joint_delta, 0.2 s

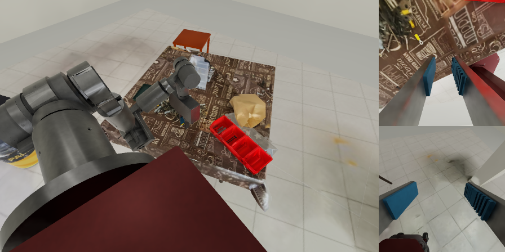R joints 115 -87 71 76 -6 -54 -157, 518 -380 92, 73 -2 -68, -2 -100 0, 74. L joints -100 -71 96 -114 -23 119 -17, 313 473 114, 1 -1 -100, 3 -100 1, 25. Torso joints 222. Base. Head 52 53. Camera 27 64 747, 37 48 -79, 80 -61 0

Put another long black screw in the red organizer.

L574537408444463504539501 B500500500 E500500
